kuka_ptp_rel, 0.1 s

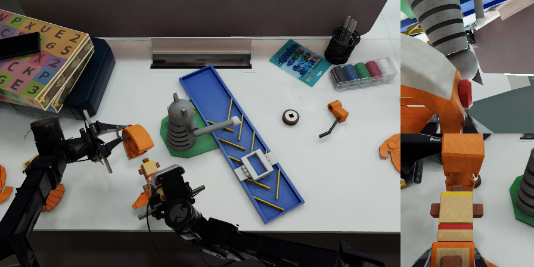R joints 66 100 62 13 28 26, 278 118 155, 74 55 -40, 49 -84 -24, 31. L joints 9 93 59 -3 61 -123, 412 214 179, 51 -80 -30, 84 40 36, 18. Camera 5 1 938, 47 2 -88, 0 -100 -2

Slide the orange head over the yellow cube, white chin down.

R: GRIP(0.0)
L: PTP_REL {A1 -0.10, A2 -0.56, A3 -1.18, A4 1.38, A5 0.34, A6 -0.86}
L: GRIP(0.0)
